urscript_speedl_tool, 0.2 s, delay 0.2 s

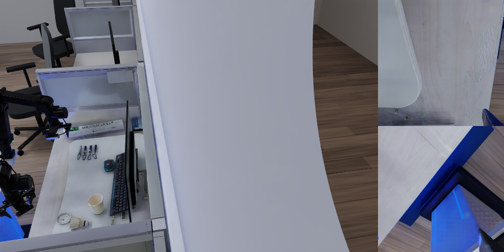R -769 1156 892, -2 100 0, -68 -2 -74, 86. L -767 1163 1430, 7 100 -1, -98 7 -17, 87. Camera 1305, 0 60 80, 100 0 0

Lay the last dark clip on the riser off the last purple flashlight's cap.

speedl(in_tool([0.000, 0.000, 0.000, 0.00, 0.00, 0.00]), a=5) # right
rq_move(0) # right
speedl(in_tool([-0.038, 0.070, -0.019, -0.07, 0.00, -0.13]), a=5) # left
rq_move(0) # left
